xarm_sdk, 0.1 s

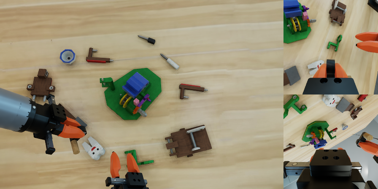R 175 45 177, 84 18 -50, 12 85 51, 31. L 239 136 199, -15 -59 -79, -86 -32 40, 13. Camera 138 1 756, 30 -2 -95, -8 -100 0
right.set_servo_cartesian([174.5, 44.7, 176.5, 135.0, 44.4, 136.9])
right.set_gripper_position(289)
left.set_servo_cartesian([238.6, 136.1, 198.6, 153.1, -27.3, -56.5])
left.set_gripper_position(125)

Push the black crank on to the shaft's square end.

right.set_servo_cartesian([174.4, 44.9, 176.7, 135.0, 44.4, 136.9])
right.set_gripper_position(284)
left.set_servo_cartesian([247.9, 126.3, 196.2, 146.9, -25.6, -46.6])
left.set_gripper_position(0)
